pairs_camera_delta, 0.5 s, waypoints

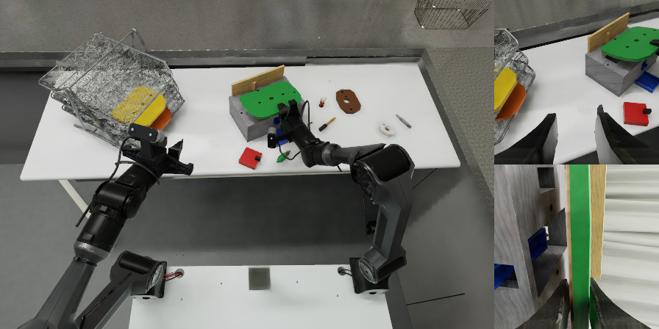R 108 -177 965, -37 -70 62, -7 -64 -77, 12. L -176 -48 713, 24 -52 82, 95 28 -11, 32. Camera 895, 1 -49 -87

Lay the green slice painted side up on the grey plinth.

R: position x=+6 y=+1 z=+8 rotation rx=+0.1 ry=+0.2 rz=-0.7 grip=-12 | L: position x=+0 y=+0 z=+0 rotation rx=+0.1 ry=+0.0 rz=+0.0 grip=+1
